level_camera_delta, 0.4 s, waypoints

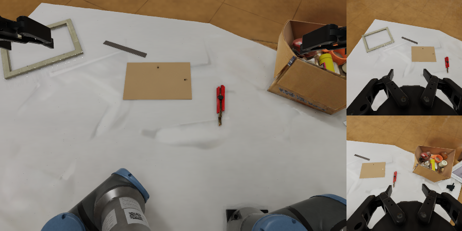R 317 316 301, 2 87 49, 100 -1 -1, 88. L -308 321 319, 2 88 47, 100 -3 2, 87. Camera 745, 0 91 42, 100 0 0

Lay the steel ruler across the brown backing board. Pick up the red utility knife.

L471539634478459476500
